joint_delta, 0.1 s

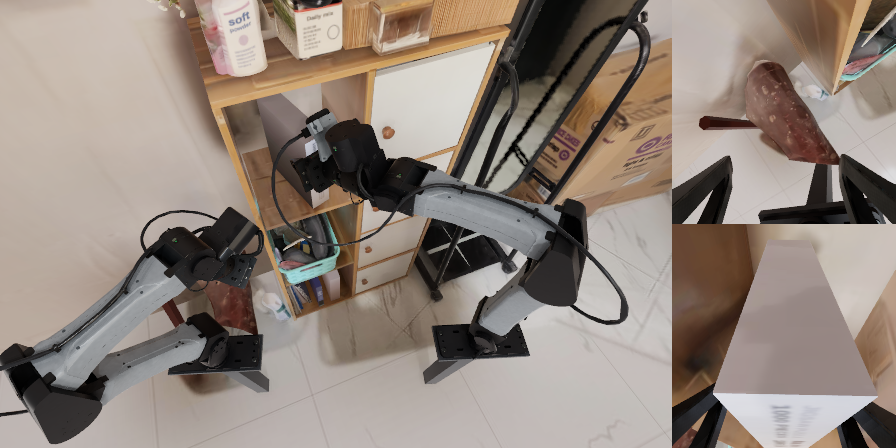R joints 56 90 84 -17 18 7, 312 63 886, 75 55 -38, 60 -80 1, 77. L joints -40 49 48 -73 -24 -15, 162 263 716, 46 15 -87, -30 -90 -32, 78. Camera -185 25 1392, 54 -1 -84, -5 -100 -2

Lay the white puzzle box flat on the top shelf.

R487513523501487498460 L320610400598400314492
